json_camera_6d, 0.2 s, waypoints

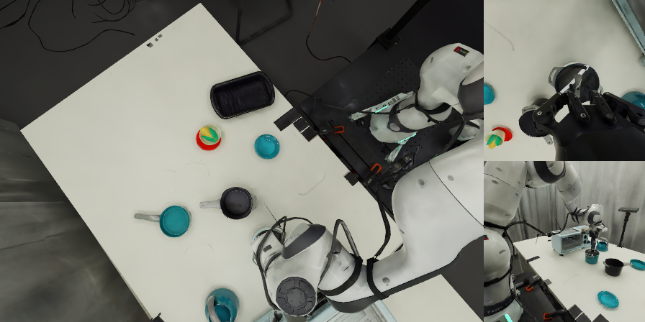R 94 289 728, 0 14 99, -20 97 -14, 31. Camera 869, 0 -14 -99
{"arm": {"position": [0.094, 0.289, 0.728], "rotation": [0.981, 0.193, -0.031, -0.196, 0.971, -0.139], "gripper": 0.031}}

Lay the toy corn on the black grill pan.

{"arm": {"position": [0.093, 0.285, 0.712], "rotation": [0.979, 0.201, -0.033, -0.204, 0.970, -0.132], "gripper": 0.053}}
